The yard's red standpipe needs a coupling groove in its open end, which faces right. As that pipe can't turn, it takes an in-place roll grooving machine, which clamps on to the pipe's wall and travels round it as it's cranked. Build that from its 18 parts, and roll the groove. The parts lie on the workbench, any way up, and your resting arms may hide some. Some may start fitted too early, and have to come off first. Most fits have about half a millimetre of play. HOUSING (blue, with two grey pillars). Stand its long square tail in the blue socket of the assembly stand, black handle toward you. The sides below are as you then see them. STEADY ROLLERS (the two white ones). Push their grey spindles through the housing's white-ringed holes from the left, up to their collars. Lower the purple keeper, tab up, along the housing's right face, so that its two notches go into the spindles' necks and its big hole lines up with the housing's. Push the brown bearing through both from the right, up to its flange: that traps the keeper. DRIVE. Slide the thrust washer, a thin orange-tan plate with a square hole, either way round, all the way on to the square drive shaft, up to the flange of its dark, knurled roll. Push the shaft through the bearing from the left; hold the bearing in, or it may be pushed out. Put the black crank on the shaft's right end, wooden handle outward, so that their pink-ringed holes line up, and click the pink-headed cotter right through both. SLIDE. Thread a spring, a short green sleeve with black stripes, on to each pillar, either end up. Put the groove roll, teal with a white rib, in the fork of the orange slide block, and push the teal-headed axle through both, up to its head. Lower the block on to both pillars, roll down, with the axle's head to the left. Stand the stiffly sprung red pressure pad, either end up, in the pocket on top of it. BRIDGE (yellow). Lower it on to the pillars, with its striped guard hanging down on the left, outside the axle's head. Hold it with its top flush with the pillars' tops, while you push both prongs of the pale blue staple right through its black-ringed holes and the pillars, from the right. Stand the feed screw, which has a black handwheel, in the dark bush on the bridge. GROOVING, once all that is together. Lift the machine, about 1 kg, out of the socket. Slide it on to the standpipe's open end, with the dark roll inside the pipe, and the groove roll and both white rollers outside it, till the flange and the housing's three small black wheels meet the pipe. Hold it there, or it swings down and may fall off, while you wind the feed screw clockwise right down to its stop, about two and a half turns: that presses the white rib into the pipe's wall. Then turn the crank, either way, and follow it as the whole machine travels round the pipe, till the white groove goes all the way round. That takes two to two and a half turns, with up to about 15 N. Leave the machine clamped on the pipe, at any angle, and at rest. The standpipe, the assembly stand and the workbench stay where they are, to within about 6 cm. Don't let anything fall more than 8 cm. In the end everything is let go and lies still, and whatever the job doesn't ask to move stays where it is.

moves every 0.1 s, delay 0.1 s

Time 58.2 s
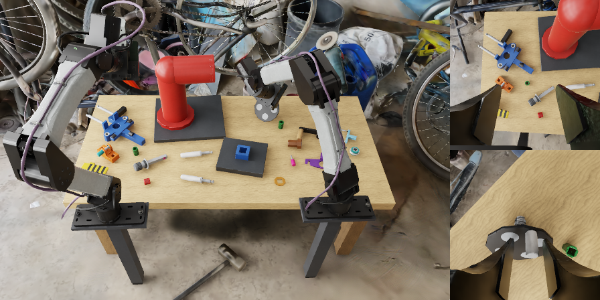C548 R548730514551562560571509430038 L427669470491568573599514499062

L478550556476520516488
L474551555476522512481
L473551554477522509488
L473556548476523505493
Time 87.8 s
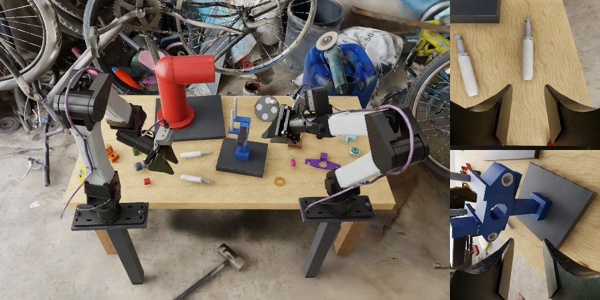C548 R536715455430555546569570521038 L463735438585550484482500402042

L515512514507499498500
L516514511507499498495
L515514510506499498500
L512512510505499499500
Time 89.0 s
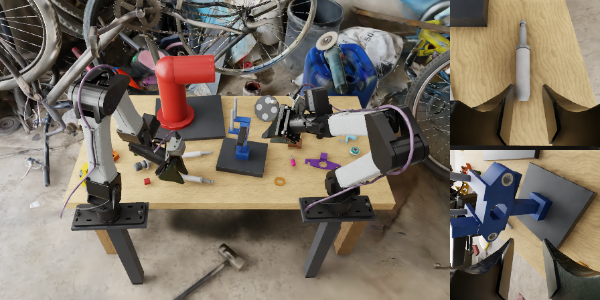C548 R536715455430555546569570521038 L471745434585549481481497402036

L504505506504500500500
L503503508505500500500
L502502509505499500500
L501502509505499500500
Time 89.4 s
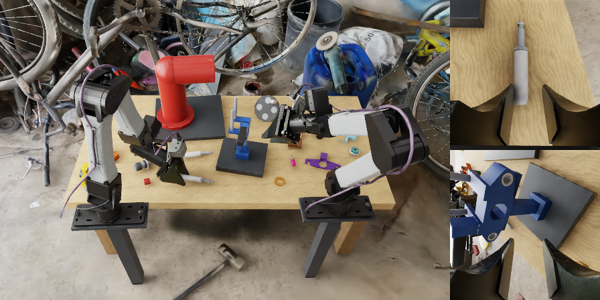C548 R536715455430555546569570521038 L472745434585549481480496402036

L501503509505499500500
L501503509505499500500
L501503509505500501500
L500503507505500501500
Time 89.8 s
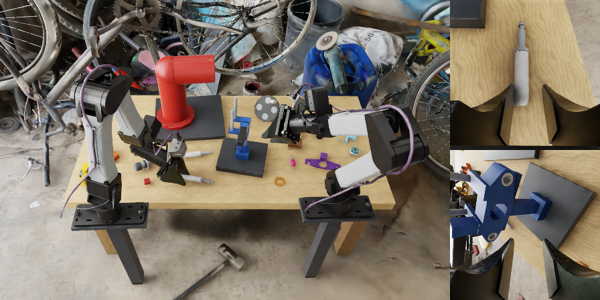C548 R536715455430555546569570521038 L472746434586548481481496402036

L499502507504500501500
L499502506504500501500
L499502504503499502500
L499502504502499502500
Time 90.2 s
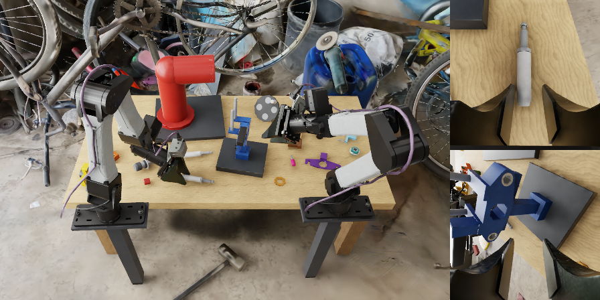C548 R536715455430555546569570521038 L472746435586549482481499402036

L499502503
L498502502
L498502501
L498502501
L498502501
L498501501
L499501501
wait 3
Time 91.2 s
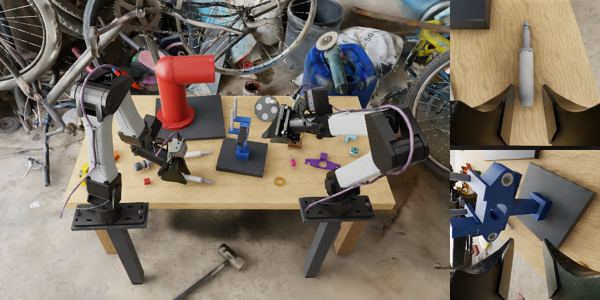C548 R536715455430555546569570521038 L472746435586549483481499402035

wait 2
L498501502501500501500
L498502503502500502500
L498502503
L498502503
L498502503
L498502503
L498502503
L498502503
L498502503
L498502503
L498502503
L498502503
L498502503
L498502503
L498502503
L498502503502500502464
L498502503502500502464
L498501501501500501482
L498502501501500501483
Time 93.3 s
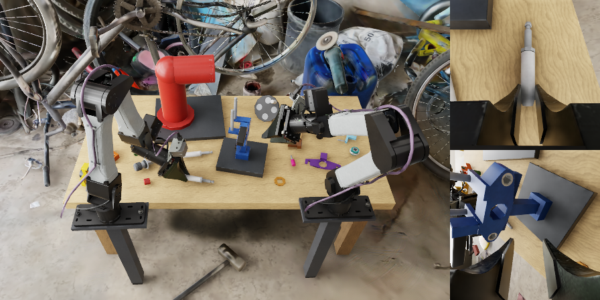C548 R536715455430555546569570521038 L472746436586549484481500402017

L498501502501500501483
L498501501
L498501501
L499501501
L499501501
L499501501
L499501501
L499501501
L498501501
L498501501
L499501501
L499501501
L499501501
L498501501
L497497497499500502490
L496493493496500503490
L497487494497500502490
L498481496497500501490
L504475507504501498490
L511469518511502493490
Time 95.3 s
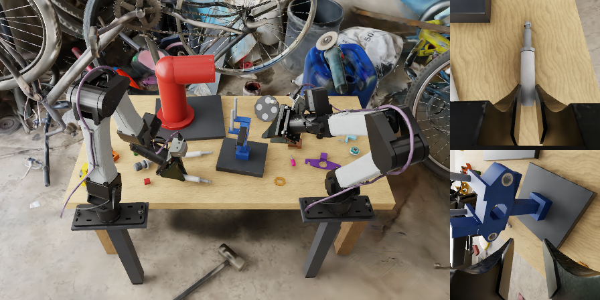C548 R536715455430555546569570521038 L470744437581556486482502402018

L521460537524503488490
L529453551534504484490
L535446560542505482490
L538440563546506481490
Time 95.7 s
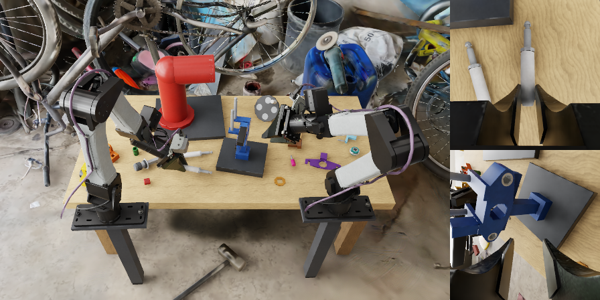C548 R536715455430555546569570521038 L473739449583556501482529406018

L539432563548507480490
L540425563550507480490
L537424557548507480490
L535427549545507481490
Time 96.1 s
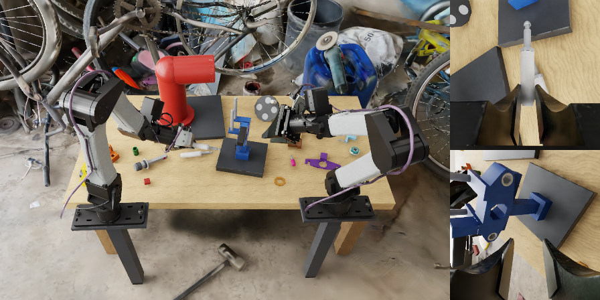C548 R536715455430555546569570521038 L480727466588543520485566426018

L529438538537507483490
L526447530532506486490
L525456521525506488490
L527461514520506489490
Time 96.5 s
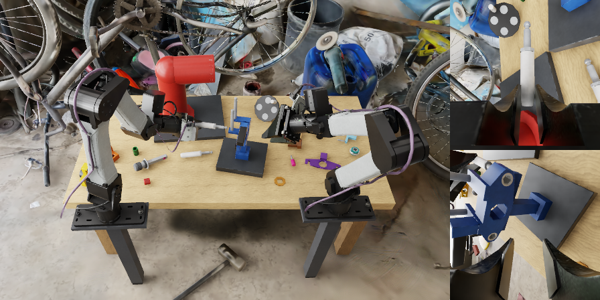C548 R536715455430555546569570521038 L484720475590533529489581442018

L527470505513507491490
L527476498507508493490
L522478497505508493490
L518478498505507493490
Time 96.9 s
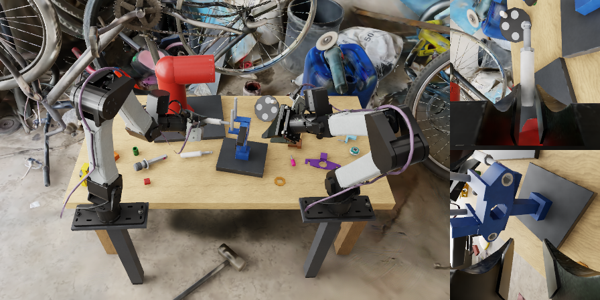C548 R536715455430555546569570521038 L489719475591530530489584447018

L513480499504507493490
L513479499504507493490
L513479498504507493490
L513479498504507492490
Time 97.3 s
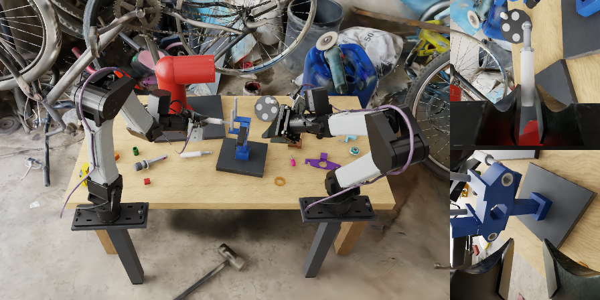C548 R536715455430555546569570521038 L489718476590530530489585448018

L512481497503507493490
L511485495502507494490
L508491494501506496490
L505496495500504498490
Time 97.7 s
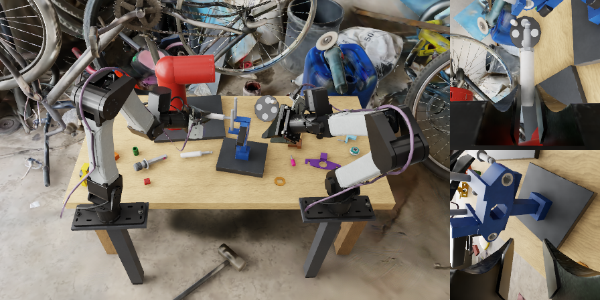C548 R536715455430555546569570521038 L492714476593524527492587451018

L502499496
hold
hold
hold
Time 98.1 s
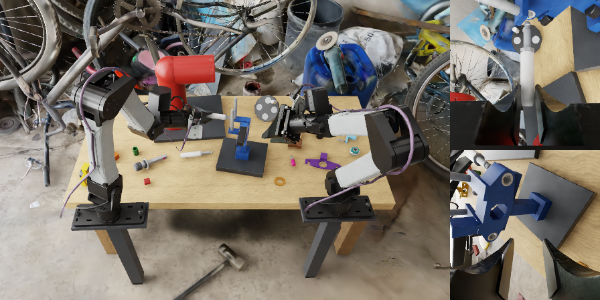C548 R536715455430555546569570521038 L492713475594523525492587451018

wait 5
L501501501500499500490
L504500501
L505501501
L506502501
L503502503
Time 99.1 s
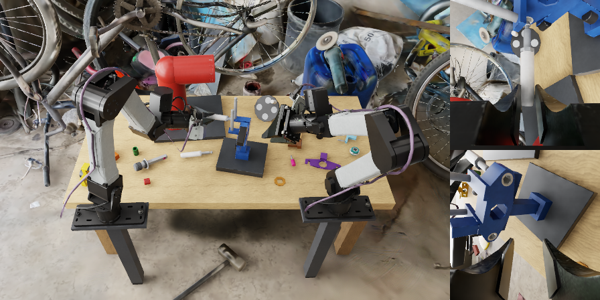C548 R536715455430555546569570521038 L494714474594523524491586451018

L501502504
L499500506
L499499506
L499500506
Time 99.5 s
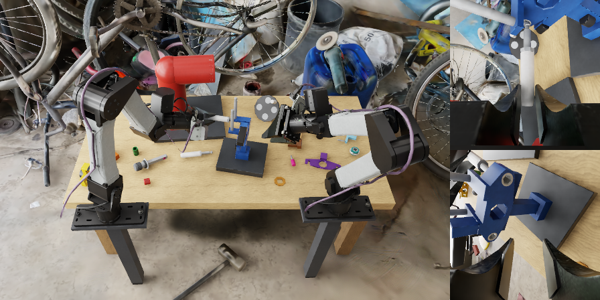C548 R536715455430555546569570521038 L495714474594524524491586450018

L499500505
L499499505
L500498503
L500498502
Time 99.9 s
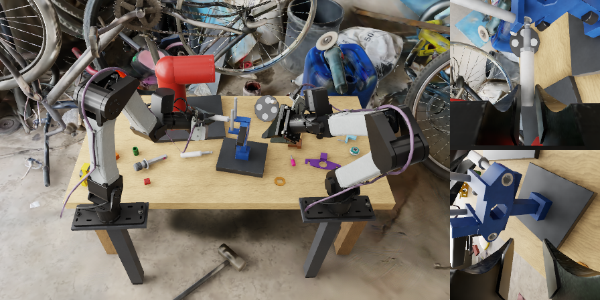C548 R536715455430555546569570521038 L494714474594524526492587451018

hold
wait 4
L501500500
L503500500
L505501499
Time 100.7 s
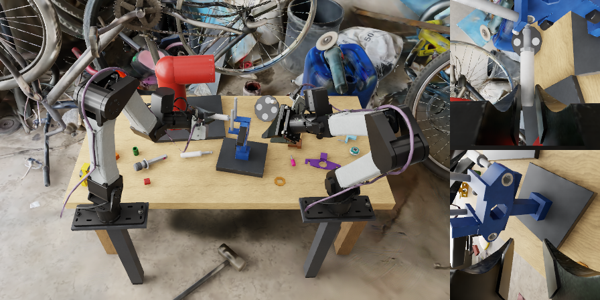C548 R536715455430555546569570521038 L495714475594523526492587451018

L506501498
L505502498
L505501498
L503501499
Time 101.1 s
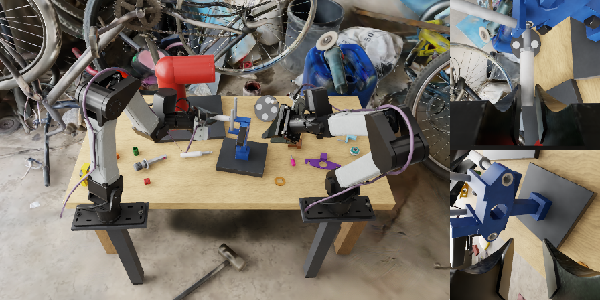C548 R536715455430555546569570521038 L496714474594523526492587451018

hold
hold
hold
hold
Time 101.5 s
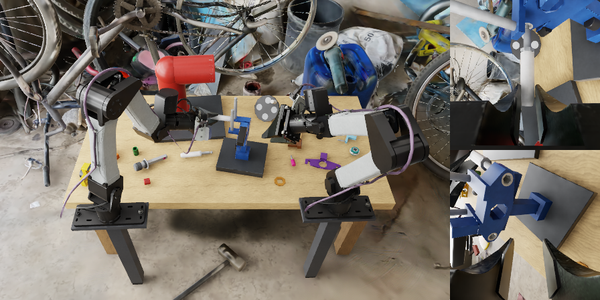C548 R536715455430555546569570521038 L497714474594523526492587451018

L501500500
L502501501
L507501500500499501490
L511501499
L515501498
L516501498
L514501498
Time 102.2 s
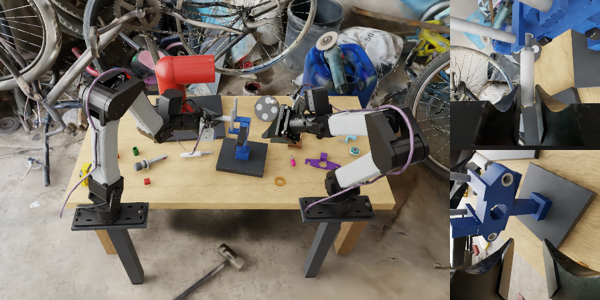C548 R536715455430555546569570521038 L503714473594523526491587452018

L512500498
L508500499
L505500500499500501490
L502501501
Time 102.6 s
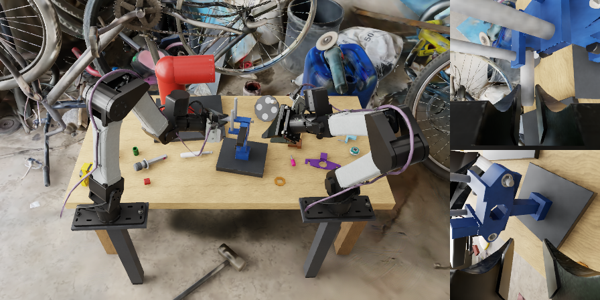C548 R536715455430555546569570521038 L505714472593524527492587452018

hold
hold
hold
L501500500499501501524
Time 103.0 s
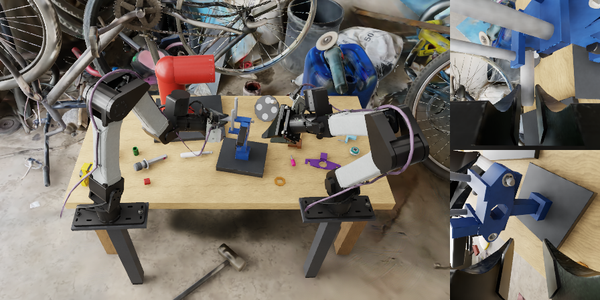C548 R536715455430555546569570521038 L505714472593524527491587451018

L501500500499501501524
L501501499499501500520
L499505497
L498506496
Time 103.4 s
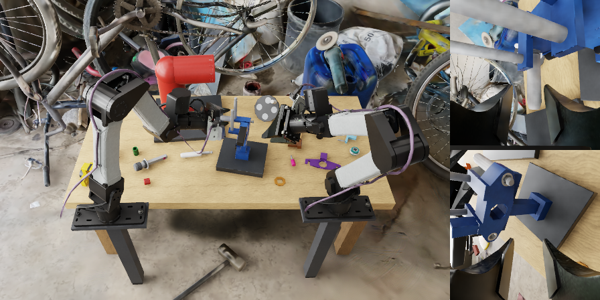C548 R536715455430555546569570521038 L506712473594523527492588452040

L498506496
L498506496
L498505496
L498504497
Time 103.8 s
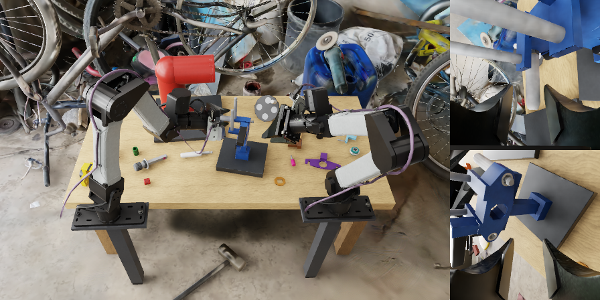C548 R536715455430555546569570521038 L506713473594523526492587452040

L498504497
L498504498
L498504498
L498503499
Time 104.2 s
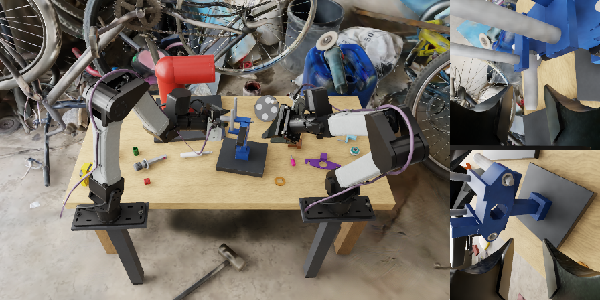C548 R536715455430555546569570521038 L506713472594524525491587451040

hold
hold
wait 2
L495500496500500501500
L490501493499500502500
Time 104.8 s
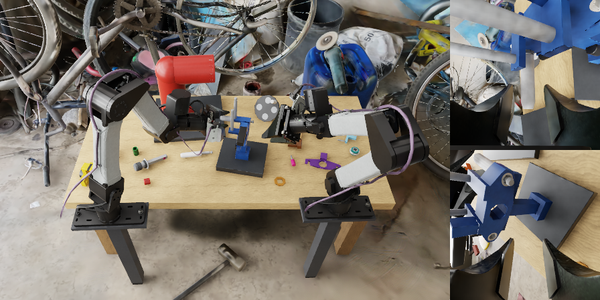C548 R536715455430555546569570521038 L506714472594525525491586450040

L481498486496500503500
L475489482495500503500
L468492479490499506500
L466499480485497508500
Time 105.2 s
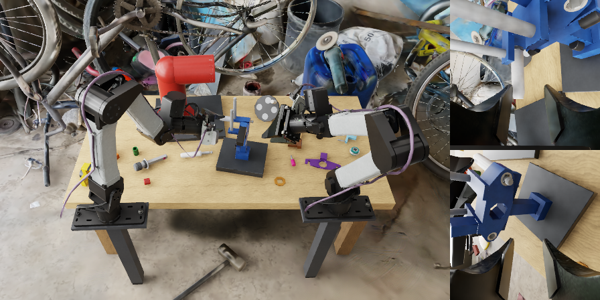C548 R536715455430555546569570521038 L498714466592531524487582444041

L466503485479495510500
L465507486473493512500
L460510487468490512500
L459507489466489510500
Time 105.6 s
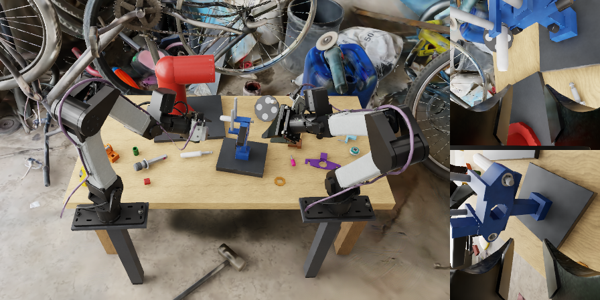C548 R536715455430555546569570521038 L486718462586547522485563424041

L454513488463486509500
L449522483459484508500
L448522478457483507500
L449518476457482505500
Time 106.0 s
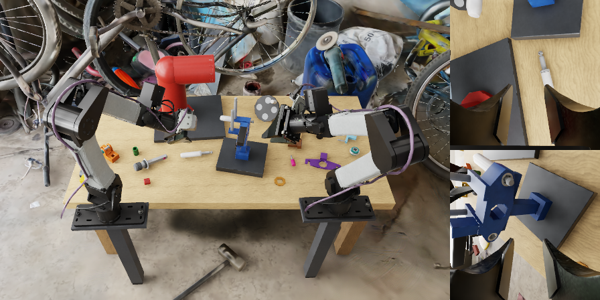C548 R536715455430555546569570521038 L469725460577561517499528404041

L459510488465483501500
L466506499472483499500
L489508509485490497500
L509511516497495497500
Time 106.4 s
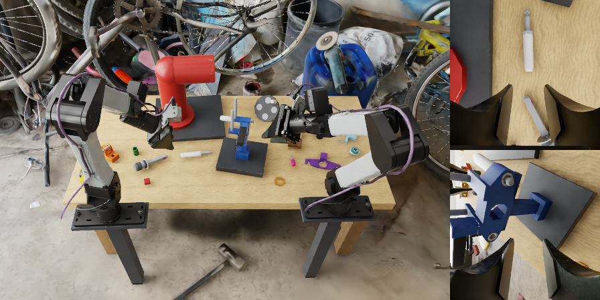C548 R536715455430555546569570521038 L458730460573567514516503401041

L515512507499499497500
L514509500499501498500
L507505497
L504502497
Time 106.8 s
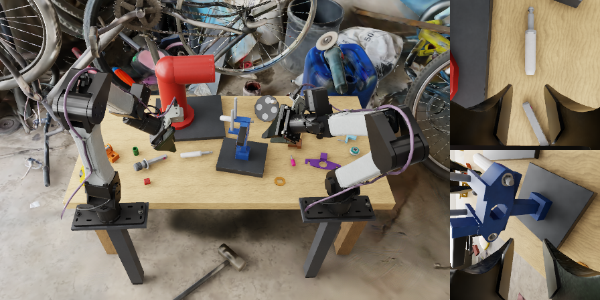C548 R536715455430555546569570521038 L461734460574566513516501401041

L503500499
L503499499
L503499499
L503499498
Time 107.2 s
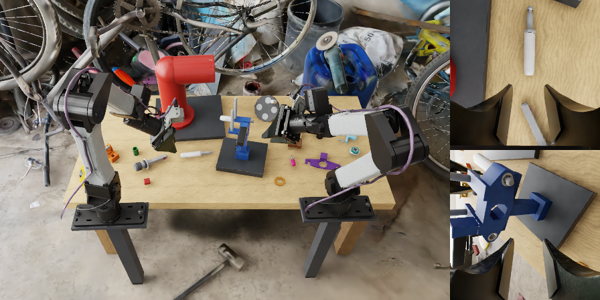C548 R536715455430555546569570521038 L462734460574566513517500401041

L503499499
L502499499
hold
hold
